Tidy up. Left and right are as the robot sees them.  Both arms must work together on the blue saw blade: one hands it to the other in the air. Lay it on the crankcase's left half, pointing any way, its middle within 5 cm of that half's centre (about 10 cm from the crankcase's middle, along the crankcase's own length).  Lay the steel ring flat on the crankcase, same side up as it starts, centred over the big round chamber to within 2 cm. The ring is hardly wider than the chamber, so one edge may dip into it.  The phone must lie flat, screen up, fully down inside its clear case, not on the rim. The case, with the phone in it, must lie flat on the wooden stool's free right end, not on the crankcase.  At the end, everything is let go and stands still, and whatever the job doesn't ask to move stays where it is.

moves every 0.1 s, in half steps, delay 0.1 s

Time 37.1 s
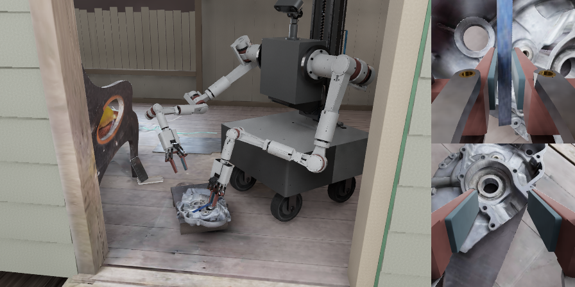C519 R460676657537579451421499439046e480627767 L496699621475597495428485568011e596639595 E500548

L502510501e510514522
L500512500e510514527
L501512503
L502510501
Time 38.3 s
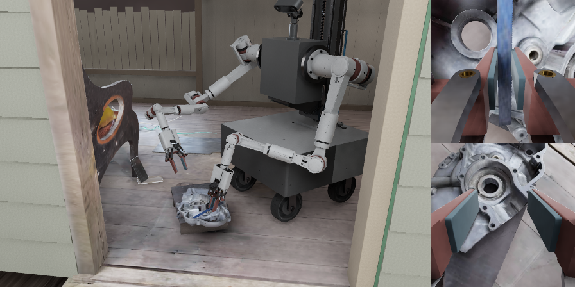C519 R460676658537579451421499439046e480627767 L496705621475597494427485567011e599642601 E500548

L500508500
L500506500
hold
hold
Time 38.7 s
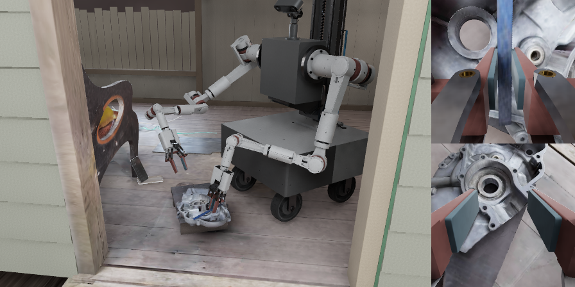C519 R460676657537579451421499439046e480627767 L496707621475597494427485567011e599643601 E500548

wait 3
L500500500500500500520
L500500500500500500520
L500500500500500500516
hold
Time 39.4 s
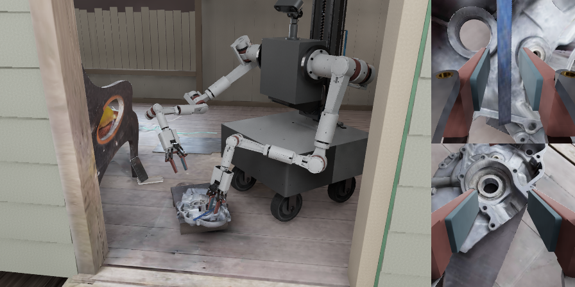C519 R460676658537579451421499439046e480627767 L496707621475597494427485567027e599643601 E500548

hold
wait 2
L507478500
L512456500
L506442478495504501540
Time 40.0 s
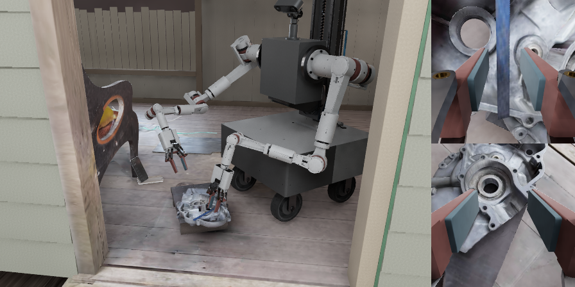C519 R460676658537579451421499439046e480627767 L497704621475597495427485567029e599642601 E500548

L500434456491508504540
L497430445488510505536
L497428441486510504518
L496426440486510504507
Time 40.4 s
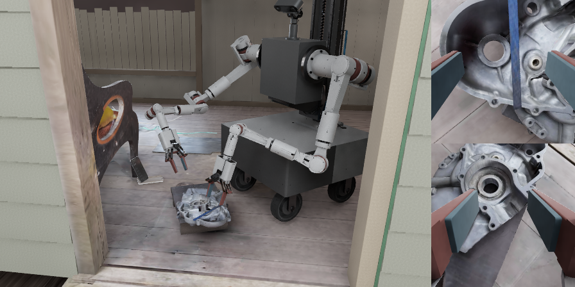C519 R460676658537579451421499439046e480627767 L498691612473596489431488572073e599639594 E500548

L497426438486512504500
L497428438486512504500
L497428438486510504500e495476465
L497426438486510504500e495474465
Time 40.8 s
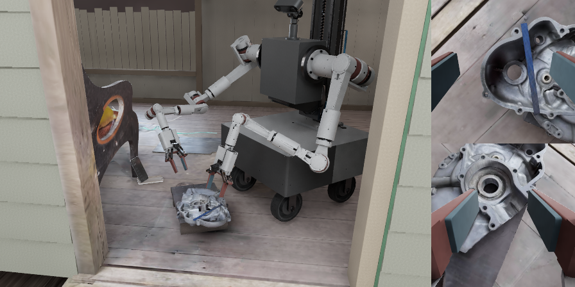C519 R460676658537579451421499439046e480627767 L497677601470594483438494578076e597634586 E500548

L498426439486510504500
L499458462492506502500
L499488490
hold
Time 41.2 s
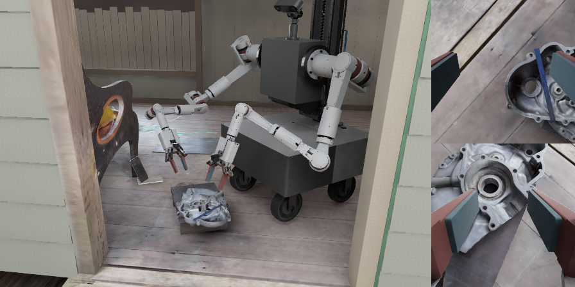C519 R460676658537579451421499439046e480627767 L497663589466591477443500582076e596629578 E500548

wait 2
R499504502500502500500e503502502
R498514508503506499500e511512504
R495528520506510501500e524522507
R494542531508514502500e536532514
